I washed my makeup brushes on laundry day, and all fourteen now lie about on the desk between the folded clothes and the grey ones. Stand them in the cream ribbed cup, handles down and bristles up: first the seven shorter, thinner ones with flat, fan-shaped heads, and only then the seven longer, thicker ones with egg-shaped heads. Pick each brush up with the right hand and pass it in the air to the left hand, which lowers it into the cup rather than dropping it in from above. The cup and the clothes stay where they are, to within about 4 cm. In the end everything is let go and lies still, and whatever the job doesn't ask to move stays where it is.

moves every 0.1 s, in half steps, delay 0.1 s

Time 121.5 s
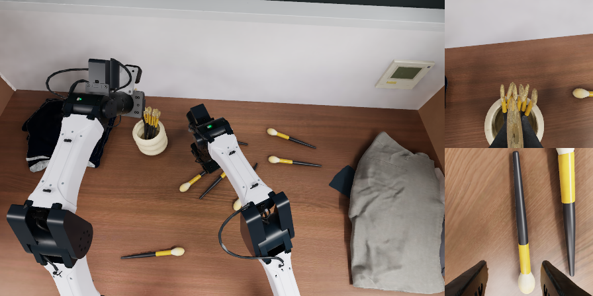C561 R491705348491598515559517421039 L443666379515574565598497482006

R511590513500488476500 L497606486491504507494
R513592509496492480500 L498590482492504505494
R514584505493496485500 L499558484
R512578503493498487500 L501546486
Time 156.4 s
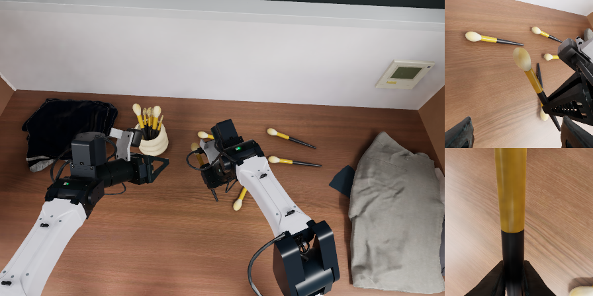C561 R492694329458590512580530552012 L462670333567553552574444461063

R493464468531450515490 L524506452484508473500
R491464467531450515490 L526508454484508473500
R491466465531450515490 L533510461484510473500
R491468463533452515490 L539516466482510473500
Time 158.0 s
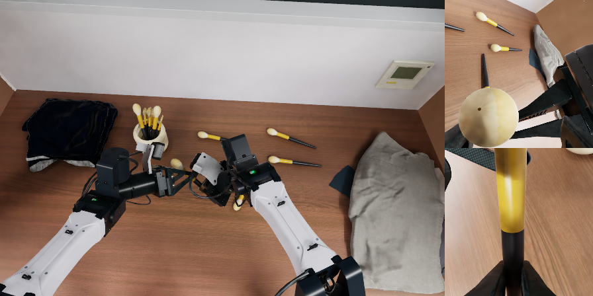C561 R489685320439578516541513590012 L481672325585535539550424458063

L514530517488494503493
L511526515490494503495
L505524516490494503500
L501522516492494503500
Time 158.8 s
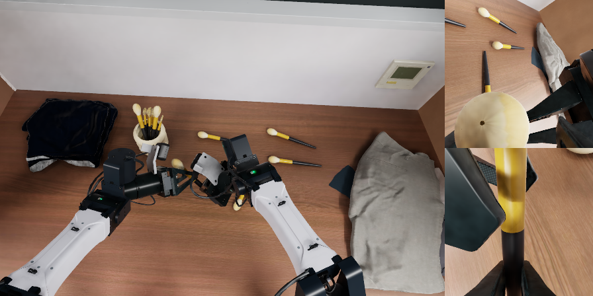C561 R489685320439578516541513590012 L483675325585537538551423461056

L501504510
L501496506
L500494504
L500494504
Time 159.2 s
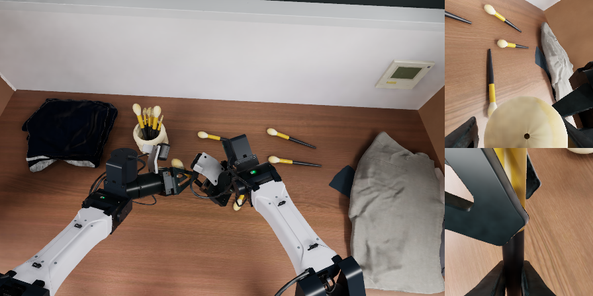C561 R489685320439578516541513590012 L483677326584538539552423464056

L500494504
L500496502
hold
hold
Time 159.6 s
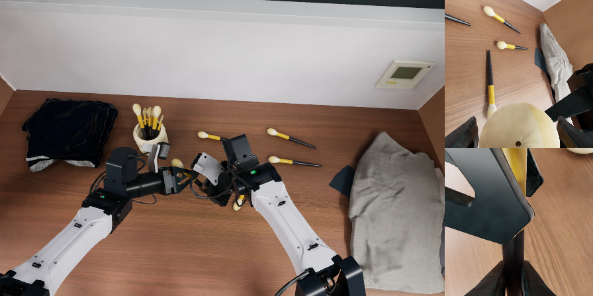C561 R489685320439578516541513590012 L483676327584538539552423463056

hold
L500500500500500500464
L502500502500500500464
L502500500500500500482
hold
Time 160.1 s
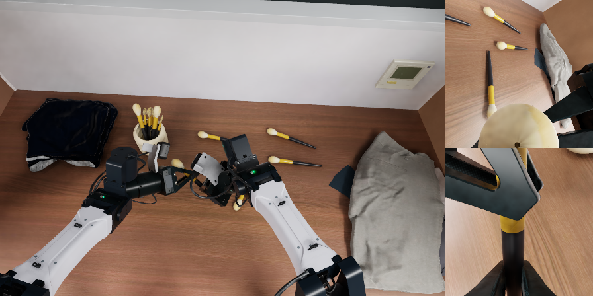C561 R489685320439578516541513590012 L483676327584538539552423463021

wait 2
R500500500500500500507 L502500500500500500495
L502502500500500500495
L500502500500500500494
L498502500498500502494
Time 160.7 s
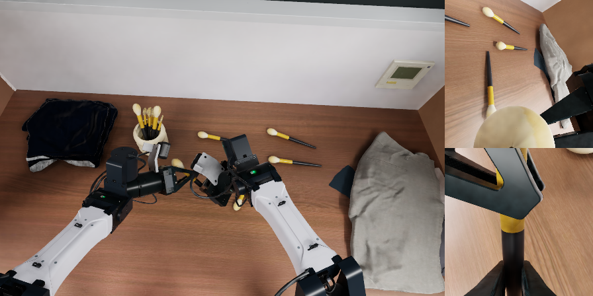C561 R489685320439578516541513590012 L484676327584537539552423463016

L500502500498500502495
L498502502500500500495
R508492499500500500528 L491500507500500502495
R516486501500500500528 L483500514500500502495
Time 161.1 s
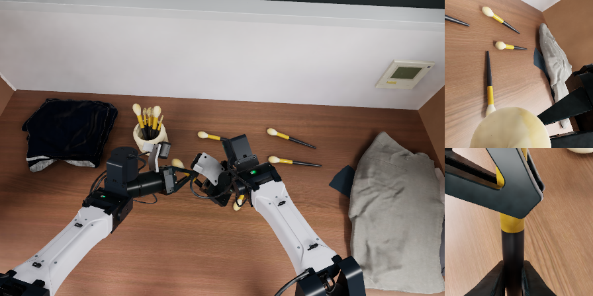C561 R489685320439578516541513590018 L484676327584538539552423463013

R532480503492508497515 L468488527503496508507
R539474507488514495500 L455478538507494513500
R538474521485522493500 L444464551514492519500
R537482533483528493500 L439462560518492525500
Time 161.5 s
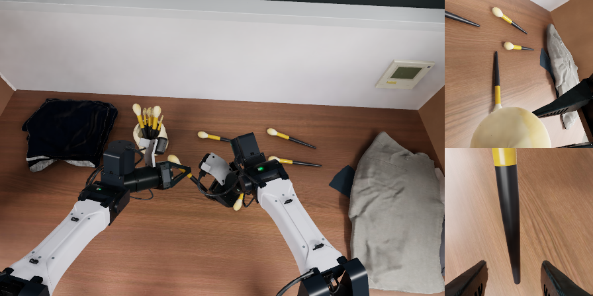C561 R495685318442581513546519587039 L480675330581543539556424467013

R537504537479534490500 L435464564521490528500
R538526541473538486500 L435466564521490530500
R536540541471540484500 L433468564519490532500
R538540541473542484500 L431470566517490535500
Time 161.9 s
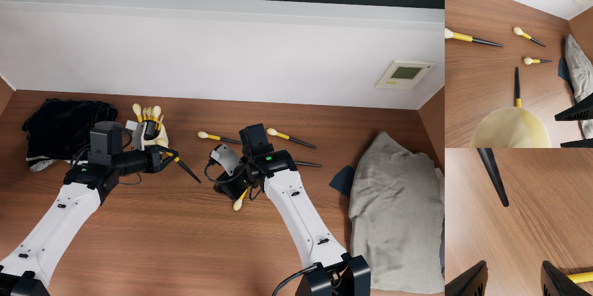C561 R501684322448585513561526575039 L471669340573551546567434467013

R538536541475544484500 L432470570517490535500
R540534541474544482500 L432472570517490535500
R540536543474544482500 L432474570515490537500
R540538543474546482500 L432476570513488537500
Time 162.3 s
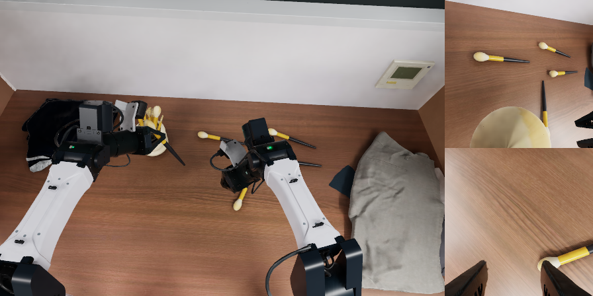C561 R507689327457590511577530557039 L462664350561559553579448468013

R540540541476546482500 L430480572513488537500
R541540539478546482500 L430482572511488537500
R541540539480546480500 L428488573509488537500
R543540538480548480500 L428490573509488539500
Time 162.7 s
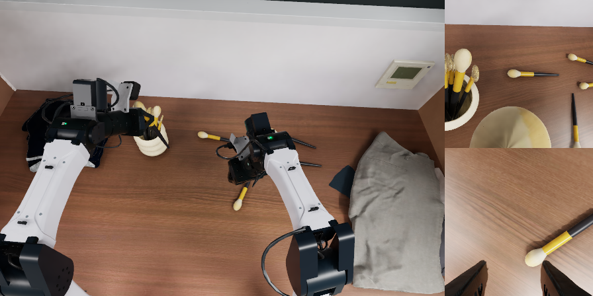C561 R513694331467594508589529535039 L454659362547566558588464470013

R544540540482548479500 L448494553507490540500
R543542538482550479500 L469498533505490538500
R543544536482550479500 L467510535505490538500
R541548535484550477500 L462520547503490538500
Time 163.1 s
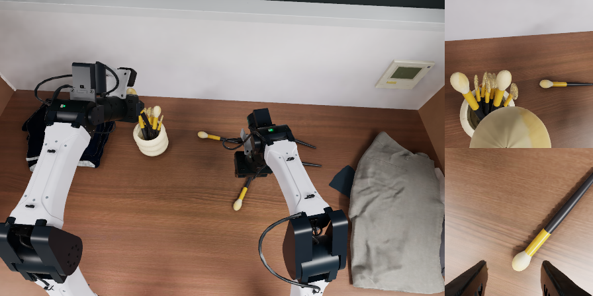C561 R518698336475597506596524514039 L447658370533571562594479475013

R539552531486550477500 L463554541501492534500
R534556527486550477500 L468578529498492528500
R530560521486550477500 L479592510498496518500
R528562520488550475500 L485608493493498513500
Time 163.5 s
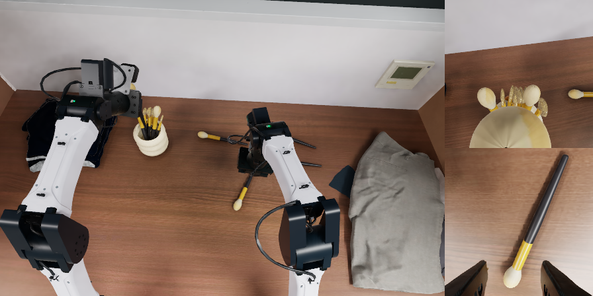C561 R523705340486599504598515486039 L442663378518572567598495479013

R521566514490546477500 L490608483491500509500
R515564513494538478500 L492586481495502506500
R509556511496528482500 L494556482
R508556501495518486500 L494542480
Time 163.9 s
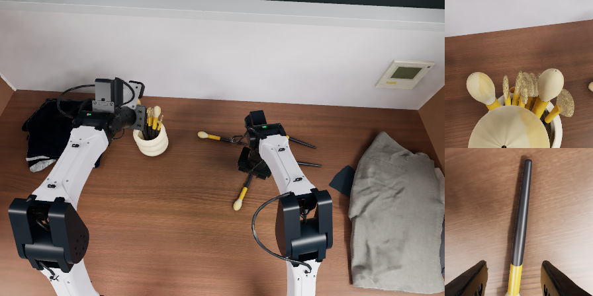C561 R527712342495600503593506465039 L441681378515574565598497480013

R504558496493510489500 L494534482
R501558490491504491500 L494528482
R501556488489500491500 L493520485
R499552488489500493500 L493516485
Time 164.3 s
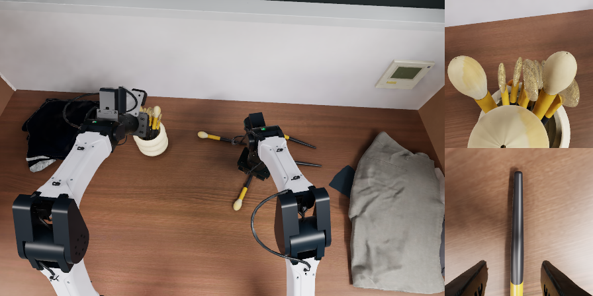C561 R528716343497600504591504459039 L441687377515575565598498479013

R499544490491498493500 L493508485
R499542490491498493500 L493508485
R499542490491498493500 L493510487
R499544490491498493500 L493512487
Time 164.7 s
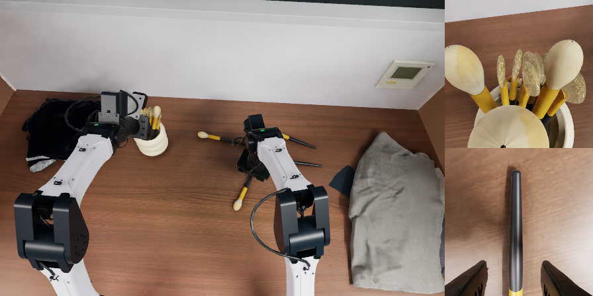C561 R528718343497600503591504459039 L441690377515575565598498479013

R499546488491498493500 L493514487
R499542488491498493500 L493510487
R499538488491498493500 L493506487
R499536488491498493500 L493502487
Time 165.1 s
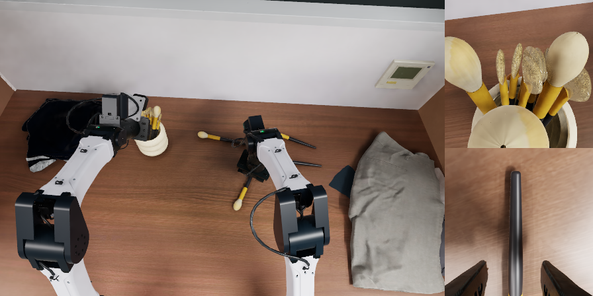C561 R528719343497600503591504459039 L441692377515574565598498479013

R499536490491498493500 L493502487
R499536490491498493500 L493502489
R499528492494498495500 L493496491
R500512496 L495488494
